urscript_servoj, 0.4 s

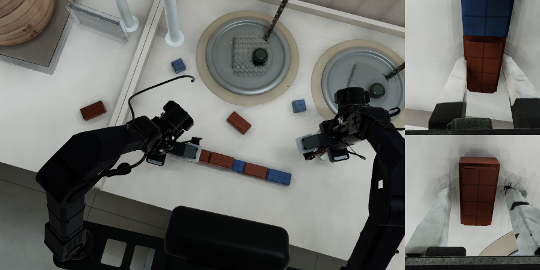R joints 10 125 -89 48 6 -104, 368 -253 18, -5 13 -99, 92 39 0, 49. L joints -32 111 -60 26 7 61, 282 169 16, 12 0 -99, -99 6 -12, 33. Camera 121 28 967, 22 4 -97, 20 -98 0
servoj([0.1741, 2.1758, -1.5601, 0.8414, 0.1084, -1.8232]) # right
rq_move(132) # right
servoj([-0.5647, 1.9414, -1.0539, 0.4517, 0.1298, 1.0693]) # left
rq_move(173) # left

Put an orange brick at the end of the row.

servoj([0.1712, 2.1722, -1.5491, 0.8356, 0.1151, -1.8263]) # right
rq_move(208) # right
servoj([-0.5665, 1.9426, -1.0560, 0.4559, 0.1374, 1.0682]) # left
rq_move(120) # left
